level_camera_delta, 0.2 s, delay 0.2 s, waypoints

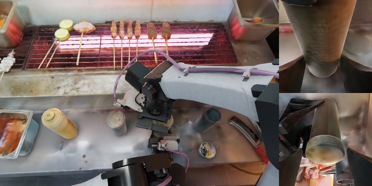R 89 563 188, 1 100 -1, 25 1 97, 80. L 92 680 182, 0 6 100, 100 0 0, 58. Camera 708, 1 89 46, 100 -1 0

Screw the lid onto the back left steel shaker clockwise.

R497493500501499502500 L500500500500499501486
